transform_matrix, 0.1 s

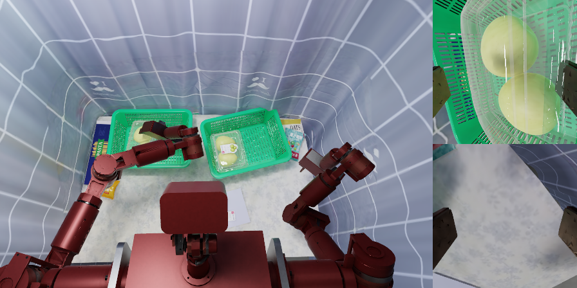R 334 -416 122, -1 -1 -100, -69 -72 1, 74. L 522 215 108, 27 62 -74, -13 -73 -67, 74. Camera 70 -26 1187, 35 -2 -94, -2 -100 2
right matrix: 0.724 -0.689 -0.014 0.334 -0.689 -0.724 -0.005 -0.416 -0.007 0.013 -1.000 0.122; gripper: 0.074
left matrix: 0.955 -0.131 0.267 0.522 -0.275 -0.733 0.622 0.215 0.114 -0.668 -0.736 0.108; gripper: 0.074

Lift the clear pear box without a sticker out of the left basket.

right matrix: 0.725 -0.688 -0.015 0.334 -0.689 -0.725 -0.003 -0.416 -0.009 0.013 -1.000 0.122
left matrix: 0.955 -0.131 0.267 0.524 -0.273 -0.744 0.610 0.225 0.119 -0.655 -0.746 0.117
